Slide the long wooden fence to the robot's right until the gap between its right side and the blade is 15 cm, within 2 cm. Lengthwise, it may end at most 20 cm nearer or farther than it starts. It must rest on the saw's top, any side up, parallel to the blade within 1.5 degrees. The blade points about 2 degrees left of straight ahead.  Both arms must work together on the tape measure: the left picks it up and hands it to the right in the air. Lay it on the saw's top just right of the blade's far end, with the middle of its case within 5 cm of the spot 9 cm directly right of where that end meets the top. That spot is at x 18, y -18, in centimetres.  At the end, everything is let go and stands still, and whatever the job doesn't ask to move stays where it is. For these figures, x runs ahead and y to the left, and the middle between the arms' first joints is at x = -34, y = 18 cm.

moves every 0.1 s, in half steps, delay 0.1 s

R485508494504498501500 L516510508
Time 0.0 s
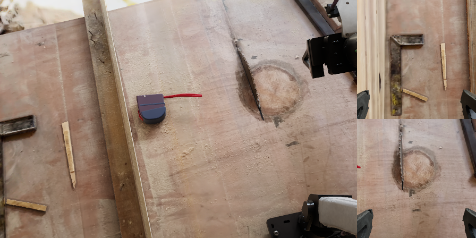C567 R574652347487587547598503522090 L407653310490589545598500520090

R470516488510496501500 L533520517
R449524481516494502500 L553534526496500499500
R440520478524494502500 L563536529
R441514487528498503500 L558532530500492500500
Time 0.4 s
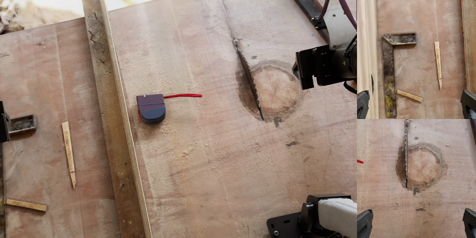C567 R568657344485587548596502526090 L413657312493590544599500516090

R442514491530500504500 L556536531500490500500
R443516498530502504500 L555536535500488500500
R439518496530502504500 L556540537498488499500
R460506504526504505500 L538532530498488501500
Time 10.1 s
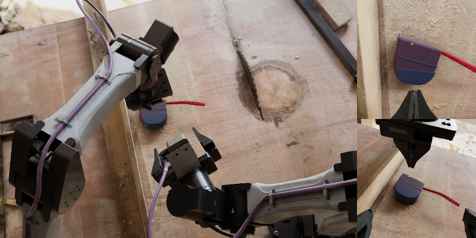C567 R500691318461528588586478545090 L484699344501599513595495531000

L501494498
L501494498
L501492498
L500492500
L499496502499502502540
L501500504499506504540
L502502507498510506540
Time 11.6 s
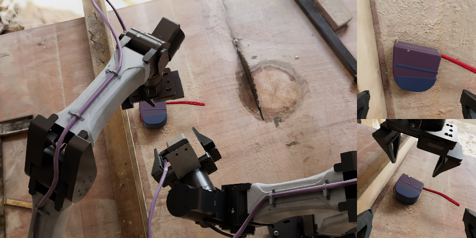C567 R500691318461528588586478545090 L485703346496600509598502522089

L501566511498510506500
L501552511501506504500
L503550513
L504548516
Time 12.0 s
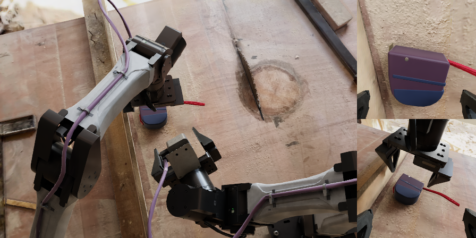C567 R500691318461528588586478545090 L485710347494600506598505518089

L501548513
L501546513
L499534510
L499530510
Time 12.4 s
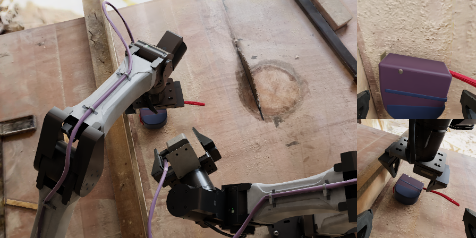C567 R500691318461528588586478545090 L485716348494600507598505517089

L498530508
L498532508
L498536506
L497538505
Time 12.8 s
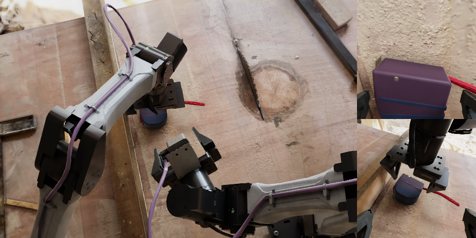C567 R500691318461528588586478545090 L486718348494600507598504517089

L497530503
L497524503
L497518505
L497516505
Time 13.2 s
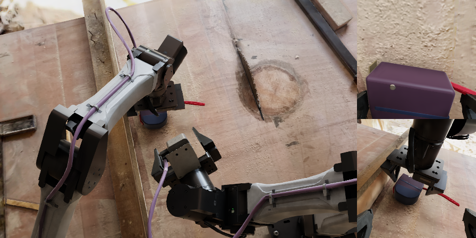C567 R500691318461528588586478545090 L486720348494600507598505517089

L497516503
L497514503
L498508501
hold
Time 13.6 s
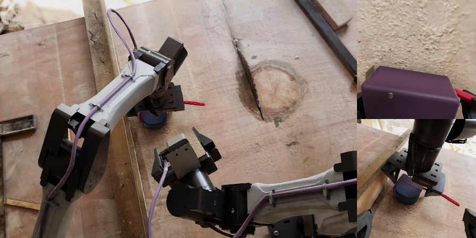C567 R500691318461528588586478545090 L485722348493600507598506516089

L501496502
L499496502
hold
L500498500501500498460
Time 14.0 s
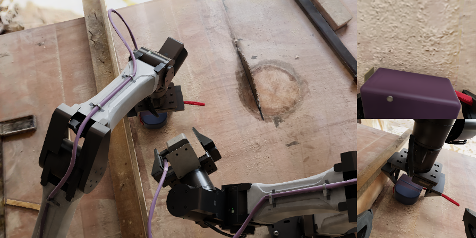C567 R500691318461528588586478545090 L485722349493599507599506516089

L500498500501500498460
L502498501501500498460
L502498501501500498460
L502498501501500498460
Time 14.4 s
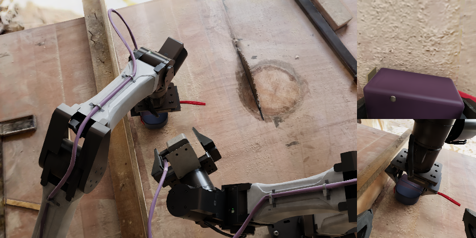C567 R500691318461528588586478545090 L485722349492599507599506516070

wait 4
L501476496
L503454490501500496490
L507418487504500493490
L509380482505498489490
L510350476510490484490
L513336474516480479490
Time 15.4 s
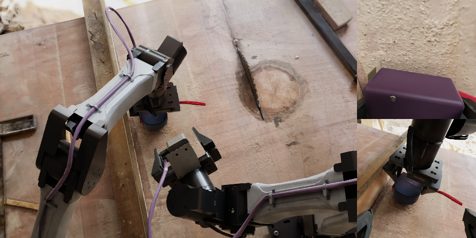C567 R500691318461528588586478545090 L485717347494600506599505516070

L512350476519472476490
L508374471517464473490
L504406468513462474490
L506422470511460474490
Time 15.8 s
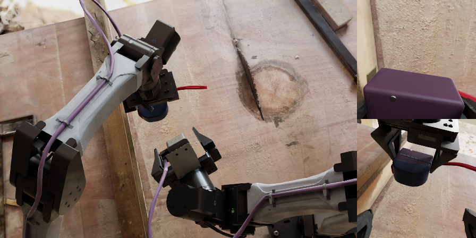C567 R500691318461528588586478545090 L485698343503599514596494527070

L511432482512466478490
L513434491514470479490
L515444500513480483490
L512454501510486486490
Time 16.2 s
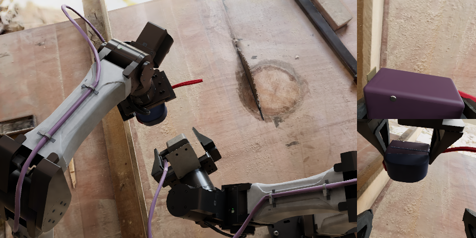C567 R500691318461528588586478545090 L485693339507598516590487541070

L511462505509492490490
L512464503508494492490
L512464503508496492490
L512464503508496492490
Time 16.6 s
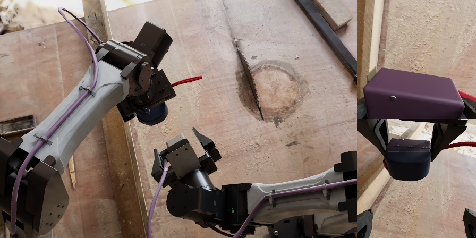C567 R500691318461528588586478545090 L485692339508598517589485544070

L509466504508498494490
L507470504508498494490
L507480504505500497490
L507488504
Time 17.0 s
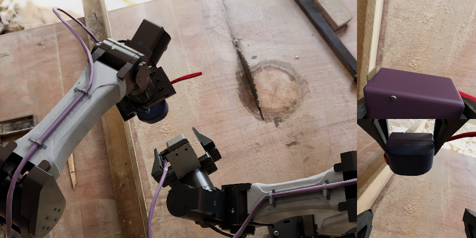C567 R500691318461528588586478545090 L485688339510598519587482545070

L505496503
L502504499
L499508498
L499510498
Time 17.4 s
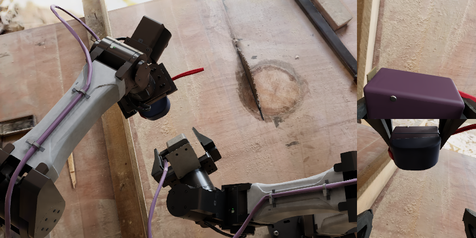C567 R500691318461528588586478545090 L486686340512597521587479545070

L499510498
L499508498
L500508500
L500508500
L500508500
L499508502
L499506502
L499506502
L499506502
L499506502
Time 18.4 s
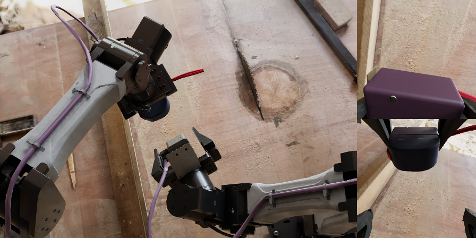C567 R500691318461528588586478545090 L486687340511597520587480545070

hold
hold
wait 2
R488496513
R477492525498498501500
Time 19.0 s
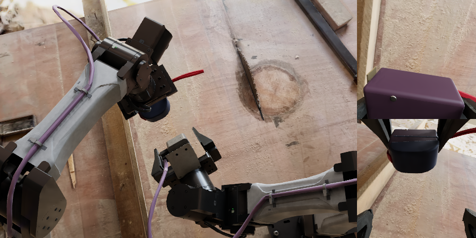C567 R500691318461528588586478545090 L486687340511597520587481545070

R459486547
R446474558498498508500
R443468551499496510500
R448470542501494511500
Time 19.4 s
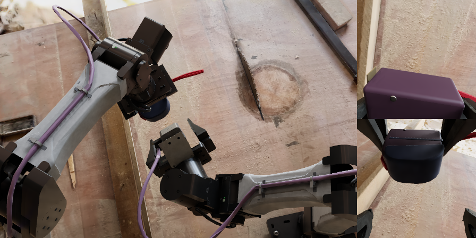C567 R496692325463530588586476545090 L486687340511597520587481545070

R456472536502494509500
R460474533500496508500
R465474530500496508500
R471476525502496509500
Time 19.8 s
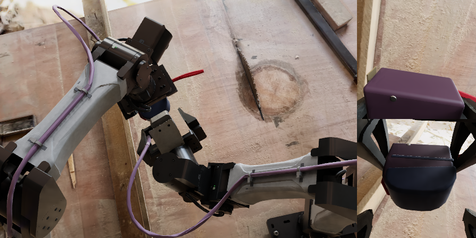C567 R492691330462530587586477546090 L486687340511597520587481545070

R476480523502498507500
R476482521502498507500
R476478523502498509500
R475474524502498509500
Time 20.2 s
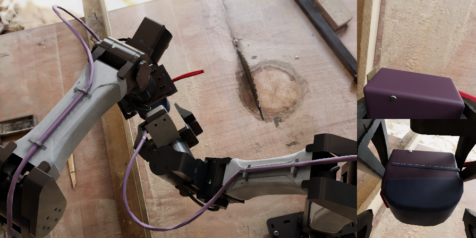C567 R490691333461531587585476546090 L486687340511597520587481545070

R477474523502498509500
R479476515502498509500
R483480510502498509500
R483482508502500509500
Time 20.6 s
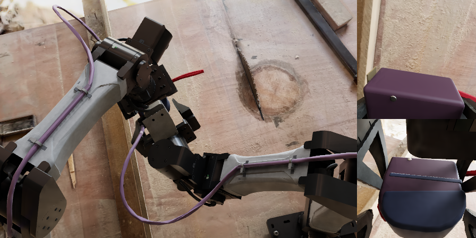C567 R489690335461531587585476547090 L486687340511597520587481545070

R485480509502500509500
R485480509502500509500
R488480507502500509500
R492488506
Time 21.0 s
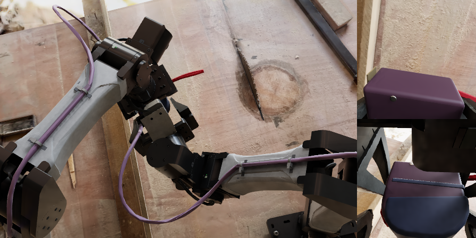C567 R487689335460530587586478547090 L486687340511597520587481545070

R497496503
hold
hold
hold
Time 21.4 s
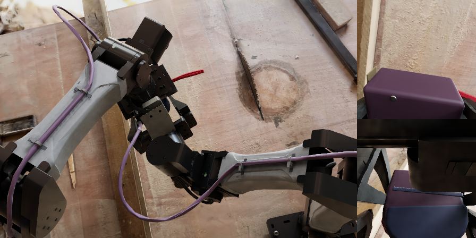C567 R487688336460528587586480547090 L486687340511597520587481545070

hold
R501498502
R503496505
R503496505498500499460
R501496502498500499460
R499496498500500500460
R497496495498498499460
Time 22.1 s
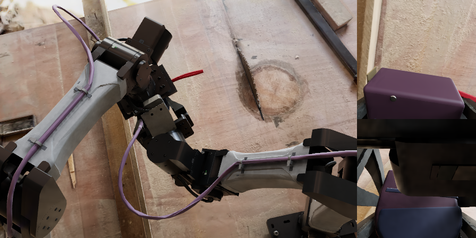C567 R487687337461528587586479546067 L486687340511597520587481545070

R497496497498498499460
R499496498498498499460
R497496497
R497496497
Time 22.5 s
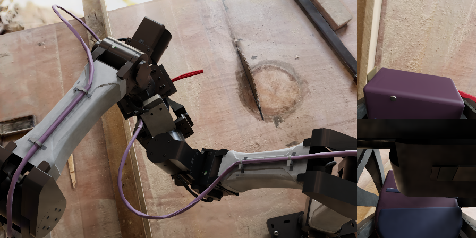C567 R487687337461529587586479546067 L486687340511597520587481545070

R499496498
R501496498
hold
hold
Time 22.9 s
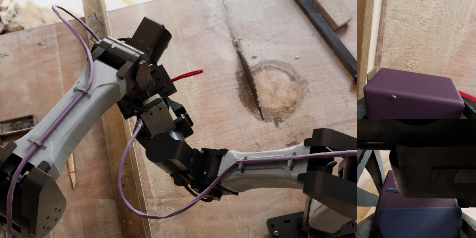C567 R487687337461529587586479546067 L486687340511597520587481545070

hold
hold
hold
L500500500502500501520
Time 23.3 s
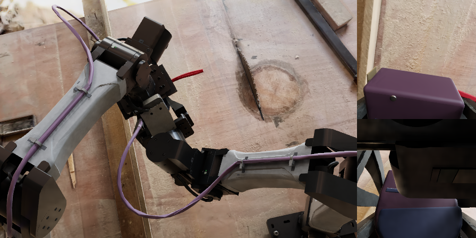C567 R487687337461530587586478546067 L486687340511597520587481545070

L500500500502500501520
L500500500502500501519
R503492503503504505490 L496502493
R503492503503504505490 L494502490
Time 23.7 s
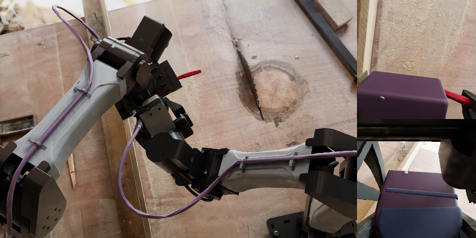C567 R487688337459531586585478548067 L487687341512597522587479545089

R503492503503504505490 L494502490
R503492503503504503490 L489484493
R503492503503504503490 L482466497
R519496497 L471442509498502506500
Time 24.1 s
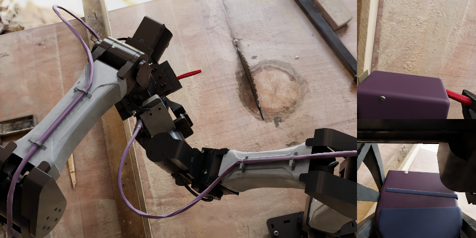C567 R487688337459531586585479548067 L486686341512597522587480545089

R534502488 L460428520502504509500
R537510487 L459452516497504510500
R549512502498500499490 L453496515495504519495
R559512519 L452530510491506527495
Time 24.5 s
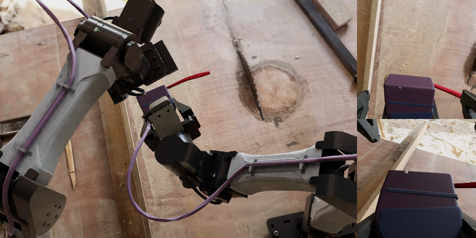C567 R492688336460529587586479546067 L484672345512595529588476542089

R558512523497498503490 L460538512493506527500
R558510538495498505490 L464530520498506524500
R549508544494494507490 L463522523503504521500
R548510548494490507490 L464520526503504521500
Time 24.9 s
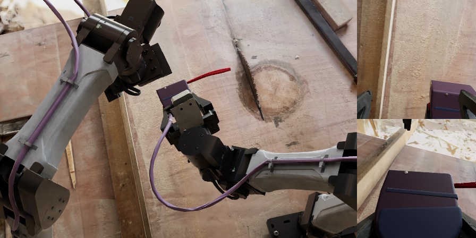C567 R503689341463530588588481543067 L480675346503596528591486539085

R548512552493490504490 L464526528505504522492
R545512549493488504490 L465530530505504522492
R542510546492486506490 L467534533507504520500
R542510546494484507490 L462540534505504520495
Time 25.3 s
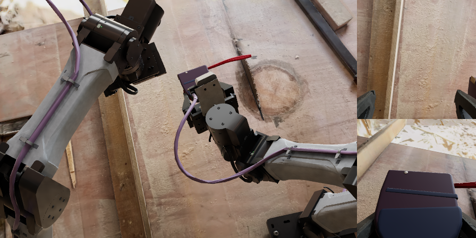C567 R515690352465532588590485541067 L477675349496595532593491536078

R540512545494484507490 L462544534507506520495
R538510545494482507490 L462540536510506519500
R536510544494482509490 L463542538512506516493
R536510544494482509490 L465536540515506512493
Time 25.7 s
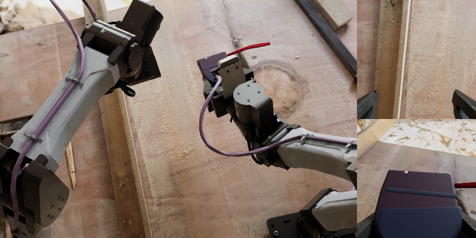C567 R527691361465533588591489540067 L473682352489593535594499533072

R534514546494482507490 L464528542520506509500
R533516548492482506490 L466520545523506508494
R532512552494482507490 L468512545528506505494
R530502558496482509490 L469510548528508503500
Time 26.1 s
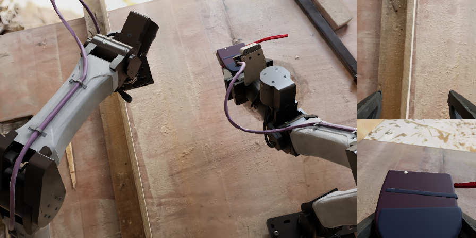C567 R538694370465536587592493540067 L469691355485591539595503530063

R530498559497482510490 L467512547528508503493
R530500559496482509490 L468512550528508505493
R532504558496482509490 L470512550528506505500
R532508558494482509490 L475506547526506505500
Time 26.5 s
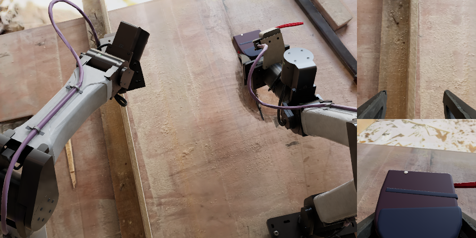C567 R549694380464536586592497539067 L465697360485587547596503526055

R535514557492482508490 L476502543524506502500
R536520553490482508490 L477500540524504502500
R533534550490482508490 L480494530518502503500
R529550547490482508490 L484486523514500502500
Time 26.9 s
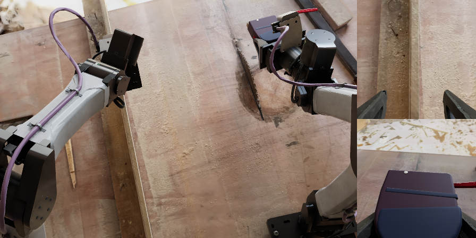C567 R559694390463536586592500540067 L463702363485583554597502523055

R524560541490482508490 L489478520512500501500
R511574530492484506490 L488482513508500500500
R501578521497484505490 L487484509506498500500
R492576516501484504490 L485486509506498500500
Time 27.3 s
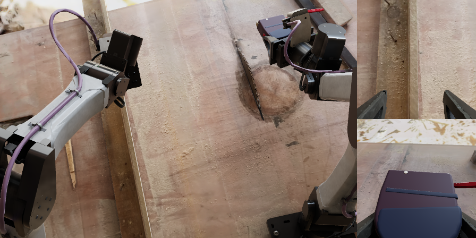C567 R566704397462540583592504540067 L463701365485581557597502522055

R488552513503486505490 L488486507
R488536515507486504490 L491490504
R488522515511488505490 L498494501
R488526515509488504490
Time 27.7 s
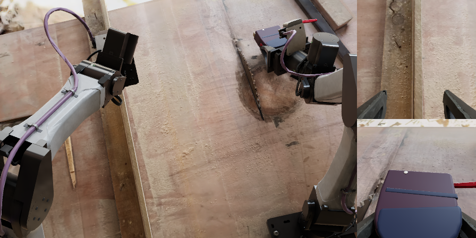C567 R566714398460542582591505542067 L461699366485579559597501523055

R490532508505490505490
R488528505503490505490 L501504498
R488522505503490505490
R488520505503490505490
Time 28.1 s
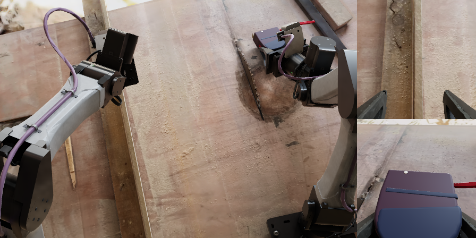C567 R566718399460540582591504542067 L461699366485579559597501523055

R489524503503490505490
R489526501501490504490
R488528499501490504490
R488522499501490504490
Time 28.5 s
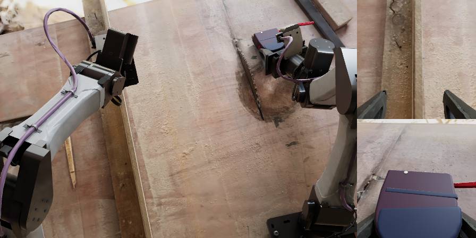C567 R566721399460539583591504542067 L461699366485579559597501523055

R487516501501490504490
R487512501501490504490
R488510499501490504490
R488512499499490504490
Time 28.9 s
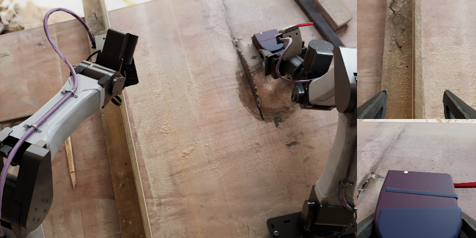C567 R566721399460539583591503542067 L461699366485579559597501523055

R488514497499490504490
R490514497497490503490
R493510496497494503490
R497504497
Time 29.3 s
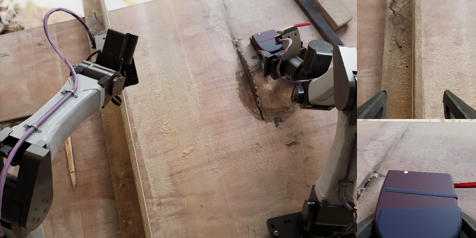C567 R565722400457538582589505545067 L461699366485579559597501523055

R497504497
R499504498
R499504498
R501504498
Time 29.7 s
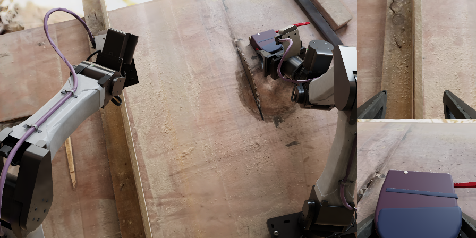C567 R565722400455538581588505546067 L461699366485579559597501523055

R501504498
R501504498
R501504498
R501504498
R502504499
R502504499
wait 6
R501504498500500500523
R500504500500500500523
R501504498500500500520
hold
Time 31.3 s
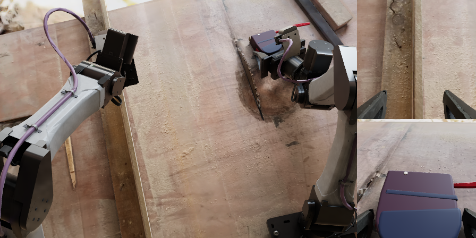C567 R565722399455538581588505546088 L461699366485579559597501523055

hold
hold
hold
hold
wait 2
